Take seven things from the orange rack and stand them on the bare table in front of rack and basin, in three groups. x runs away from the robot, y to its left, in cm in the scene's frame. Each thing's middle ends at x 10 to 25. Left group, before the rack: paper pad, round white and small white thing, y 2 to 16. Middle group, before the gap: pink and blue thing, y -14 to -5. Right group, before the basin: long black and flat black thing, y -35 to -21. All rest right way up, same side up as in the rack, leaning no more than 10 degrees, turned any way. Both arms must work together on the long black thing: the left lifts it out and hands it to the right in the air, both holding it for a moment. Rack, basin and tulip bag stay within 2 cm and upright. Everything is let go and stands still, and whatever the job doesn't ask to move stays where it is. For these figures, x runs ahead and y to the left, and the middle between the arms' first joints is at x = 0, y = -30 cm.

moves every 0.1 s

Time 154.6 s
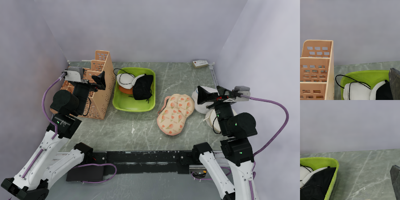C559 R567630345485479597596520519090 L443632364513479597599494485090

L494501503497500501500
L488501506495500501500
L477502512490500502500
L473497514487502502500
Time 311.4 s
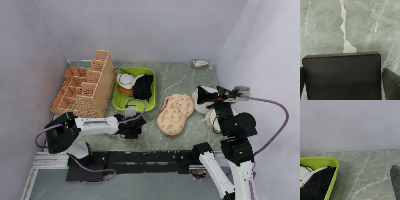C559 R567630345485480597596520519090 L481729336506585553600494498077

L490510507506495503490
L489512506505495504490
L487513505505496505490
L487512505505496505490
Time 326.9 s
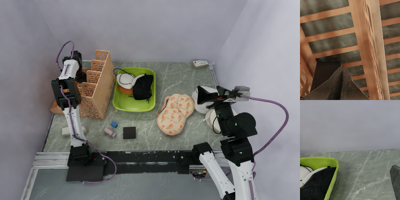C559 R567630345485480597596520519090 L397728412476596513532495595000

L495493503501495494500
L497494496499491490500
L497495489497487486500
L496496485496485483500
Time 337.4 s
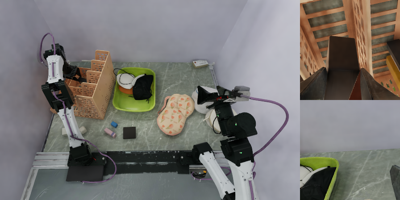C559 R567630345485480597596520519090 L390708412498597524522477595033

L497448498514502500490
L505463501509502501490
L508476502506502500490
L507480501505502500490
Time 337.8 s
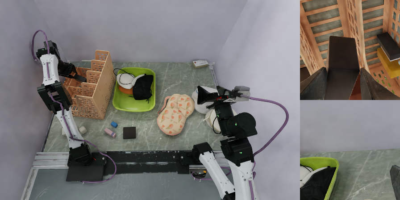C559 R567630345485480597596520519090 L388702411498596529522472593033

L507480501505502501490
L506481501505502501490
L505482501504501501490
L502486500504500501490
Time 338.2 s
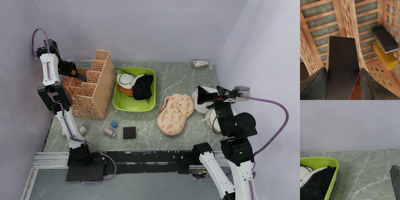C559 R567630345485480597596520519090 L390698412498595533524469592033

L500493500
hold
L498505500
L498508500
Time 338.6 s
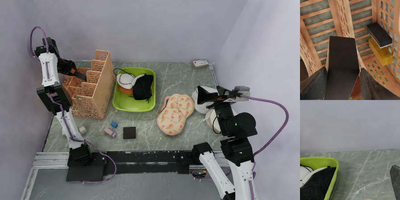C559 R567630345485480597596520519090 L391696412498594535524467591033

L498508500
L499506500
L499504501
L499503501
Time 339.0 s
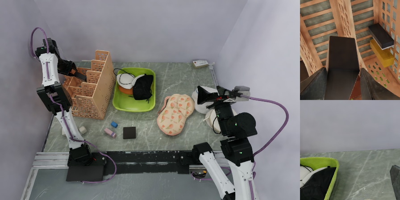C559 R567630345485480597596520519090 L391697412498594534524467591033

L499502500
L499502500
L499502500
L497494498500500502490
L494486496501501504490
L489476493504501508490
L485466490507502513490
L480456484509503518490
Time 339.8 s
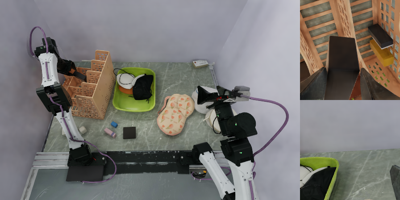C559 R567630345485480597596520519090 L390694410495593536526466590033

L476448479511503523490
L478458485510502519490
L478464480507503520490
L478471476505503520490
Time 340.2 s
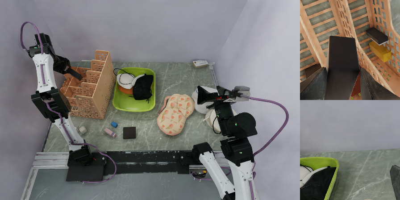C559 R567630345485480597596520519090 L387681405482587545535463586033

L479477473502503520490
L482475466500504519490
L485473463500505519490
L488478457497505518490
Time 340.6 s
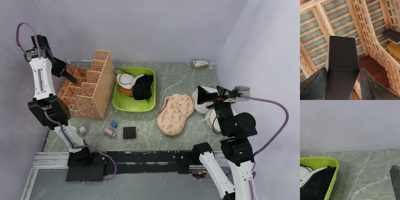C559 R567630345485480597596520519090 L385675394472584546544469584033

L489485466496504514490
L492488465494504513490
L496495461491505511490
L501500451488505510490
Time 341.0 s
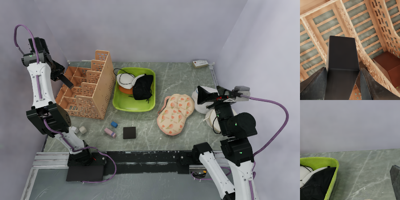C559 R567630345485480597596520519090 L385672386467583545550475583033

L501498458489504508490
R497504501499499500500 L504497458489505508490
R494508502497498500500 L508500457488506507490
R492512503496497499500 L512506450485508506490
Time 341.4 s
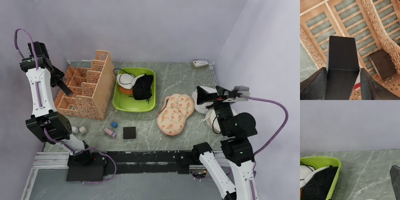C559 R566630345483480596596520521090 L387671375464584541555483582033

R494513503496499499500 L510504458487507505490
R493521506493499498492 L513502460488507504490
R489527507491498498492 L516504460487507504490
R487533508489498497494 L521508454485509503490
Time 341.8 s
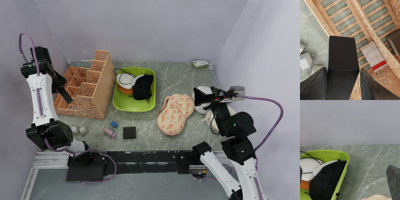C559 R562632345478482596594521526083 L392670365465586537560491579033

R490529508490499497500 L517507461487507503490
R486533508488500496492 L519506462489507503490
R483537508486500496492 L522506464490507503490
R475544507484498495494 L529509461489508502490
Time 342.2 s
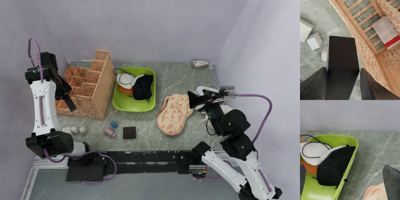C559 R555640345469491595592521532075 L401672354469589533568497573033

R484539508486501495500 L521507468490506502490
R486539506487503495492 L523507472493505501490
R483538502487502496492 L527509476494503500490
R475542498486500496494 L535512475495504499490
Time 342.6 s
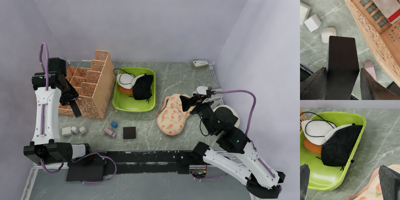C559 R547649346465503593592521534068 L412673348473591533575498566033

R482536500488501496500 L527508480496502499490
R484537500488503495492 L526508483497501499490
R484536497489504495492 L528509487497500498490
R478539493488503494495 L537513488497503498490
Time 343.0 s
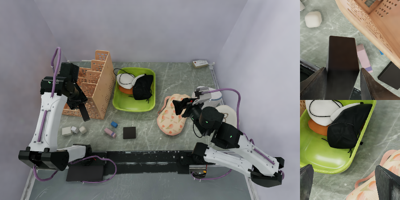C559 R539657344461514591591522535060 L423675344480591536580494560033

R482535495490503494500 L528511490497501498490
R485535495490505494500 L526511492497500499490
R486535493491505494500 L527511495497500499490
R480537489491504494500 L536514495496503499490
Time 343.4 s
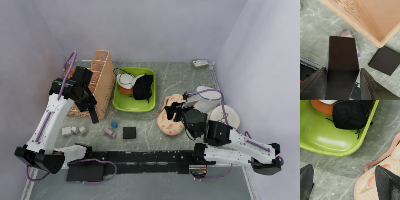C559 R533664342461523589592521535060 L433677343485592536583491555033

R485532492493504494500 L528513497497502500490
R487533492493506494500 L527515501496501501490
R488532490494506494500 L529517504495501501490
R483535487494506494500 L536519505495503501490
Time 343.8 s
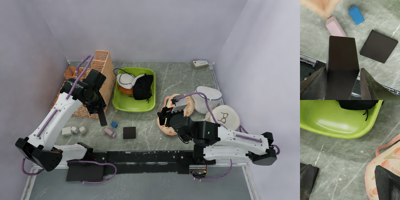C559 R523674337461534586592518534060 L445680341491594534587491548033

R489528491496506494500 L529516505496502501490
R490527491496507494500 L529517505496501501490
R490525490497507495500 L531519505495501500490
R485525486497506495500 L538523504494503500490
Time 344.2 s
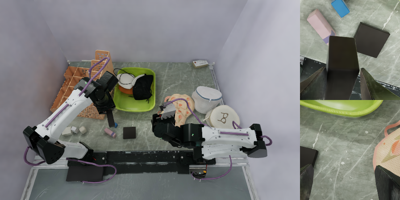C559 R516686332466543583594512533060 L455685342493595530590493544033

R489516491499506497500 L531519504495502500490
R489514491500507497500 L531520504495501499490
R488513491501507498500 L531521503495500499490
R483518487502507496500 L538525503493501498490
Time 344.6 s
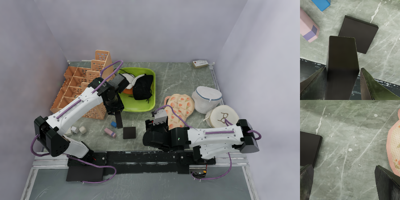C559 R510694327469549582595508531060 L465691343495596526591493541033

R489515491502506496500 L532522502494501499490
R489515492504506497500 L532522503494500498490
R489512492505507498500 L531521504495499497490
R485513491506506497500 L533523503494499497490
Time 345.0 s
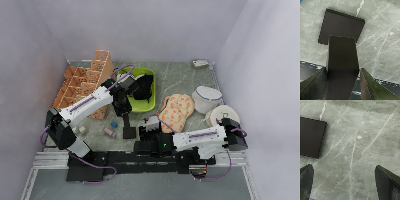C559 R504702322474551582596504528060 L475698344498598520592494539033

R487513492506505496500 L531521503495499498490
R492509499506505497500 L527518503496499498490
R495503505506504499500 L523513503497499498490
R497501507507504499500 L520509504498498498490
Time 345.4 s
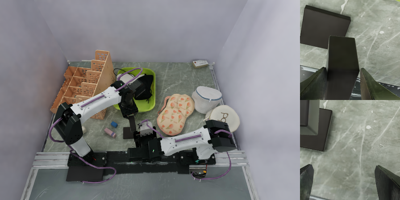C559 R500708320478553582597500526060 L482704344500599516592494539033

R497499508507503499500 L517508504
R496499508507503499500 L515506504
R496497508507502500500 L514505503499499499490
R496495508507502501500 L513504503
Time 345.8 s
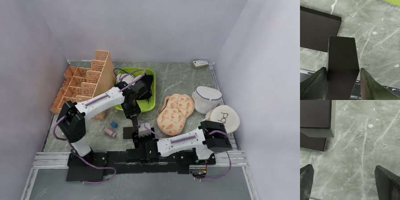C559 R499711320479552582597499526060 L485706344501599515591493540033

R496495508507502500500 L512504503
R497497508507502499500 L512505503498499500490
R499496508507502498500 L509503502
R500493508507502499500 L507502502
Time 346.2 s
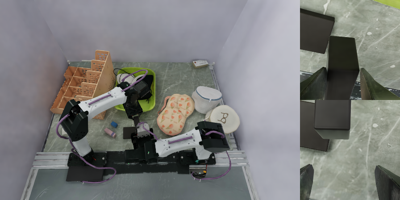C559 R497713320479552583597499526060 L487708345502599514591493540033

R501490507507502500500 L505500501
R501489507507502500500 L504499501
R501490507507502500500 L504499502
R501490508506502499500 L503500501
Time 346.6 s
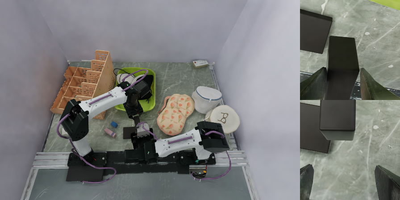C559 R497712320479551583597499525060 L488708345502599514591492540033

R502491507506502499500
R503494505504501499500 L499501498
R505498503503501498500 L498501498
R504500502 L498500499
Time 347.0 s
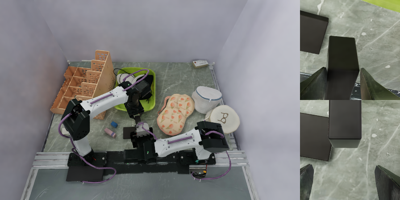C559 R497710321480547586597498524060 L489708346502599514591492541033

R503501500
R502501500 L498500499
hold
hold
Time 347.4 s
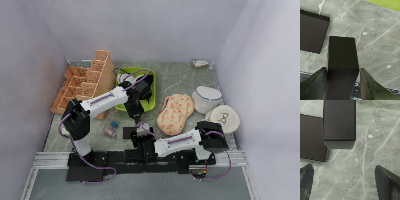C559 R497710322480547586597497524060 L489708346502599514591493541033

hold
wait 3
R496504508500499502500
R492506517500499504500
R493506517500499504500
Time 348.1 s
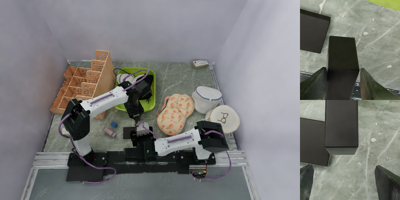C559 R496711324480546587597499523060 L489708345501599514591493541033

R493506518501499504500
R491504514501498504500
R491504514500497505500
R493503513500498504500
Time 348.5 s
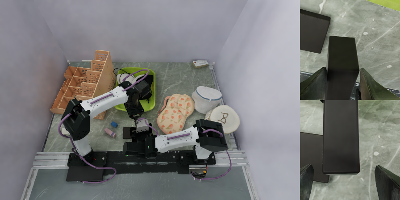C559 R495713329480544588597501522060 L489708345501599514591493541033

R494503511499497503500
R494502508499497502500
R495503506498497501500
R496504506498497501500
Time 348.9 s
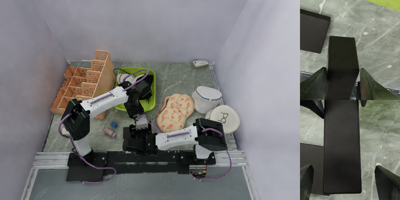C559 R494712333479542588597502522060 L489708345501599514591493541033

R496506506497497501500
R497507506497497500500
R498507503497497500500
R498507500497497500500
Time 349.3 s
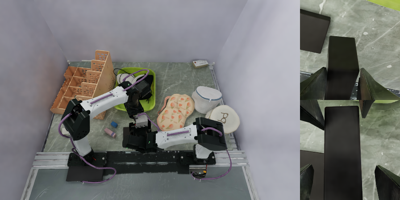C559 R493712335479542588598503522060 L489708345501599514591493541033

R498507498497497500500
R499508498497497500500
R500508498497497499460
R500508498497497499460
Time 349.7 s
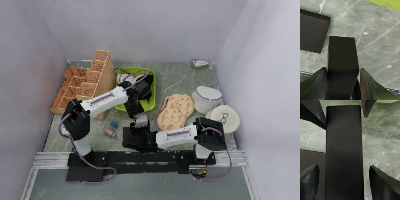C559 R493713335478542588597503523039 L488708345501599514591494541033

R500506498498497499460
R499504498498498500471
R499503498498498500471
R500503498498499500471
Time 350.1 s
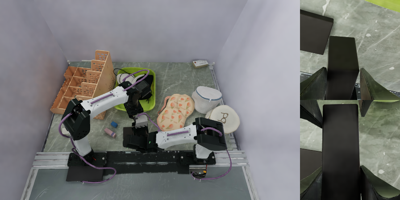C559 R493713335477542588597503524030 L488708345500599514591495541033

R500503498
R501502498 L502499500
R501502498 L502499500
R501502498 L502499500
R501502499 L502499500
R502502499 L502499500
R502502499 L502499500
R502502499 L502499500
R501502499 L502499500
R501502499
R501502499
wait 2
L501499500500500499526
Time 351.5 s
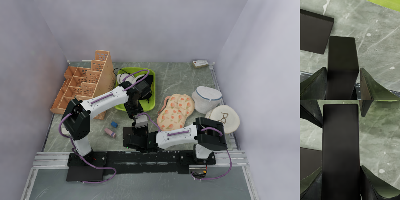C559 R493713335477543587597503524030 L488708345500599513591495541033

L501499500500500499526
L501499500500500499525
R498494503 L498499502
R496490505504501502490 L496500503502499502500
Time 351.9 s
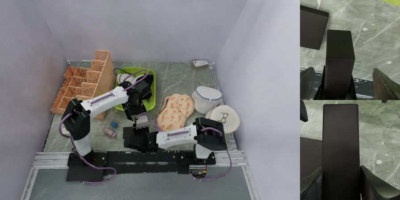C559 R494716333477548585597502525030 L490708344503599511591493540058

R496490506504501503490 L496500503502500502500
R496490505504501502490 L496500502502500503500
R495490504504501502490 L495488504502500503500
R497491504504501502490 L494475506
R497492504503501502490 L493463506503500500500
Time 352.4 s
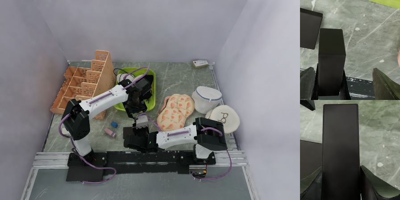C559 R493715334477546586597503525030 L491703347505599516591489540058

R497494503 L489460502504500499500
R504499500500503500490 L484461499504500499500
R510504497499506499490 L483459499505500498500
R519511494497511498490 L485457501506500497500
